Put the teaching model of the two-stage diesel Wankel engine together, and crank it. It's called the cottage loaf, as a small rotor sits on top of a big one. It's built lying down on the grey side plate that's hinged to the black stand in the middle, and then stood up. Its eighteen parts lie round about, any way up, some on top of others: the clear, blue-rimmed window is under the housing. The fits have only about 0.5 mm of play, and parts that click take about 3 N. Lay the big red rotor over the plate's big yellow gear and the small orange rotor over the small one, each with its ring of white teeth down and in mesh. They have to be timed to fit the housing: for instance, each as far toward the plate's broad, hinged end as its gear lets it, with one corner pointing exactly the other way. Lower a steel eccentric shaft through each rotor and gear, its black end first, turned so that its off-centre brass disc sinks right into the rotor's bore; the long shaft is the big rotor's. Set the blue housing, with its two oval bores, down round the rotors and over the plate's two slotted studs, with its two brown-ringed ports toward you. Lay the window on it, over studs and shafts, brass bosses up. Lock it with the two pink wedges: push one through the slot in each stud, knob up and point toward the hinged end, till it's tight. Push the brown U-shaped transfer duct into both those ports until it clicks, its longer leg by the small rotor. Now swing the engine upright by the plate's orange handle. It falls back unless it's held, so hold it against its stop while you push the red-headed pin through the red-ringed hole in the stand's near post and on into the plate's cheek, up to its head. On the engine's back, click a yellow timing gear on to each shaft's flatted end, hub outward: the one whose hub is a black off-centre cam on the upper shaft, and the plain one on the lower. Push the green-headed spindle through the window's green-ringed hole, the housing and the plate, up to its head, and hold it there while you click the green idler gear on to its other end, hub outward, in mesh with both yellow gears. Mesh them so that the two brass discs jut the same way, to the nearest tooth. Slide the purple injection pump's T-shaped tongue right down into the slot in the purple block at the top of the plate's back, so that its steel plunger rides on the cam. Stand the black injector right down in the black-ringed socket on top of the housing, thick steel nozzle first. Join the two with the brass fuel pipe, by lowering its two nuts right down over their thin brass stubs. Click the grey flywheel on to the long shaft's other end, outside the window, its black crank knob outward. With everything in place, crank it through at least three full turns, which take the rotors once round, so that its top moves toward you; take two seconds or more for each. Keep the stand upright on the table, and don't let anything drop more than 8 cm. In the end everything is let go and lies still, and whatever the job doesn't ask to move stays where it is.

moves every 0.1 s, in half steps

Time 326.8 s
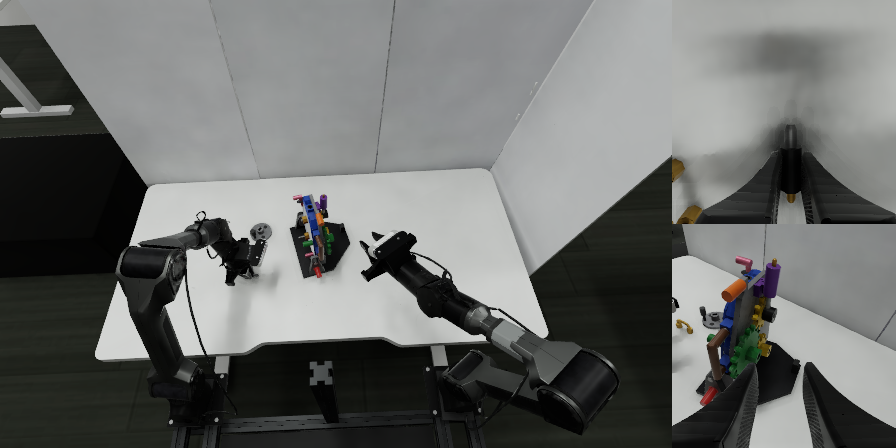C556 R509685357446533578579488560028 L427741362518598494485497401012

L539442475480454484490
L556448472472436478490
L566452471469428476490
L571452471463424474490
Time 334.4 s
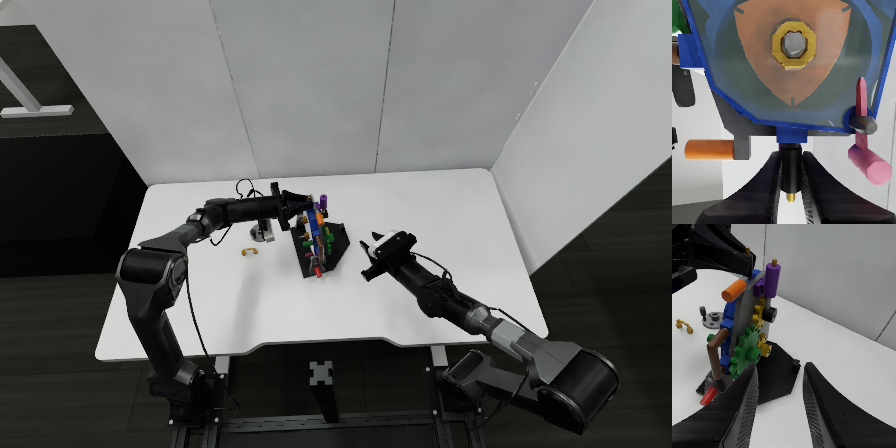C556 R509685357446533578579488560028 L475688386594521528471500596012

L502514499
L502508499
L502504499
L502504499
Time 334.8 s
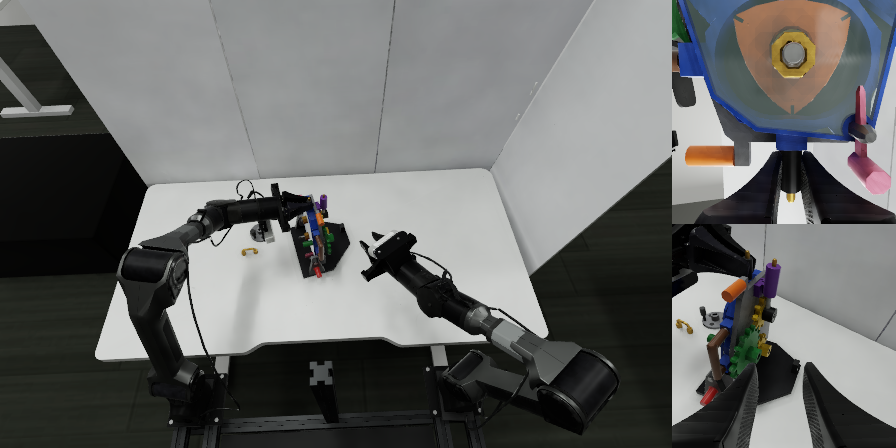C556 R509685357446533578579488560028 L475689386594520528472500596012

L502504499
L502504499
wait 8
L500500500
L500500500500500500514
L500500500500500500512
L500500500500500500509
L500494500
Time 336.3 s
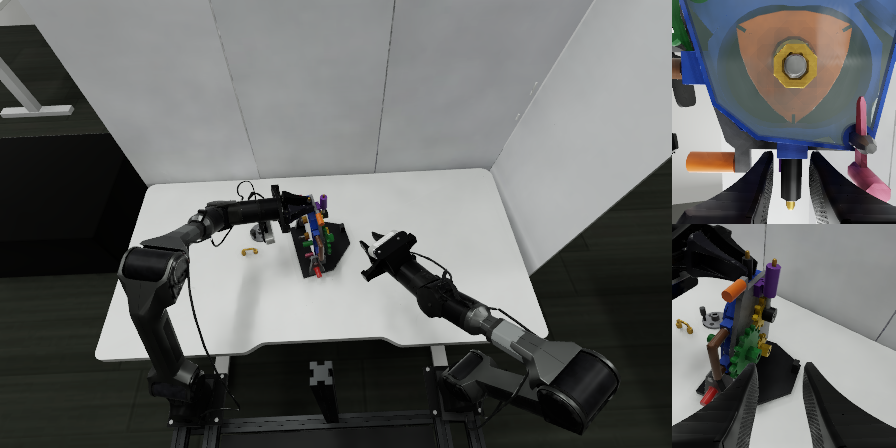C556 R509685357446533578579488560028 L475690386594521527472501596023

L500492500
L500492500
L478492494504500503500
L455492488503500505500
L432510480502498517500
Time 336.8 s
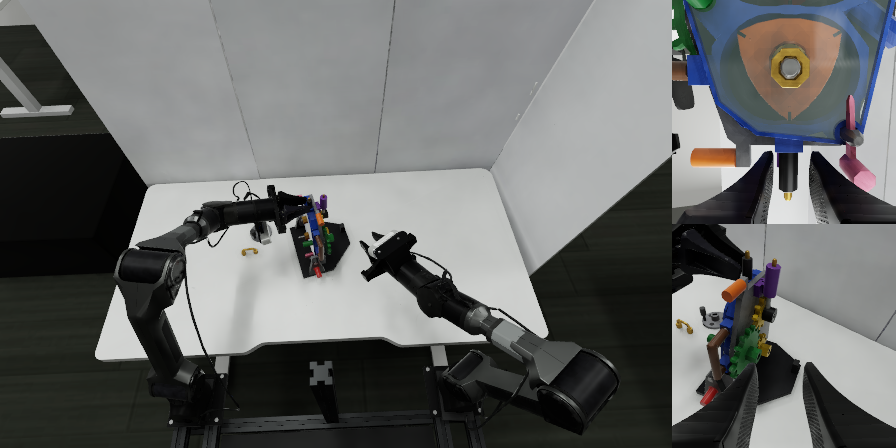C556 R509685357446533578579488560028 L470690386593523529470500596023

L422526474504500528500
L416556470504498546500
L411580473507496560500
L398592480509494572500
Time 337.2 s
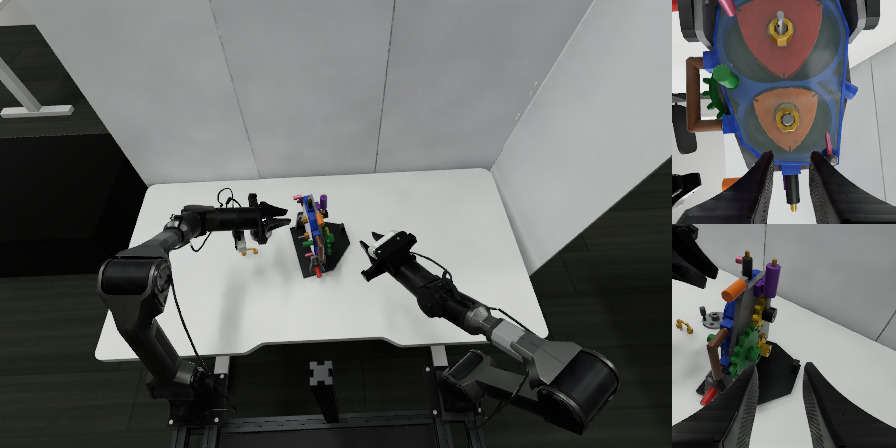C556 R509685357446533578579488560028 L459696382587540530471492595023

L386592486512494577500
L374580490517494577500
L368570492518494576500
L361554495521494577500
